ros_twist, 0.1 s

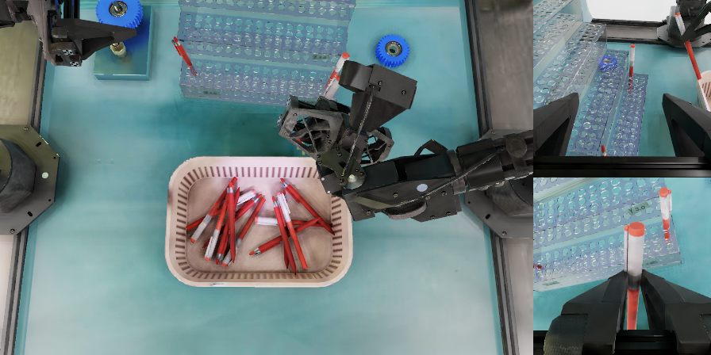R 80 -91 197, 77 6 -64, -19 -93 -32, 8. L 187 186 267, 9 -99 -14, -100 -9 1, 64. Camera -161 6 793, 21 -2 -98, 0 -100 2

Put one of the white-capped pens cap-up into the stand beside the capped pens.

right_twist: {linear: {x: 0.143, y: -0.017, z: -0.051}, angular: {x: -0.91, y: -0.98, z: 0.04}}
right_gripper: {position: 0.000}
left_twist: {linear: {x: 0.000, y: 0.000, z: 0.000}, angular: {x: 0.00, y: 0.00, z: 0.00}}
left_gripper: {position: 0.064}
